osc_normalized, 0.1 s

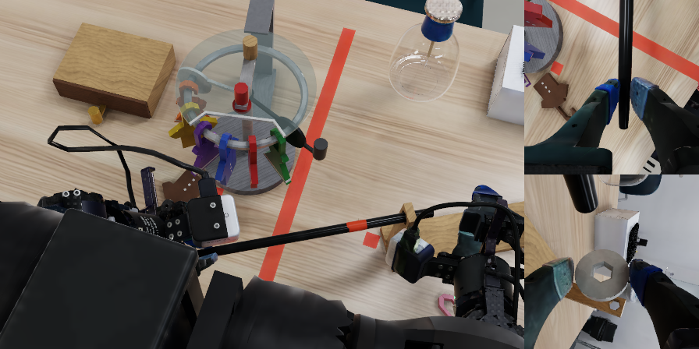R 324 -219 107, 93 10 -35, 34 8 94, 43. L 172 58 116, 37 -42 -83, -86 -49 -13, 10. Camera -49 -77 800, 43 14 -89, 31 -95 0

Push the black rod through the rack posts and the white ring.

[0.016, -0.015, 0.006, -0.056, -0.006, -0.011, 1.00, 0.020, -0.044, 0.006, 0.000, 0.000, 0.000, 1.00]
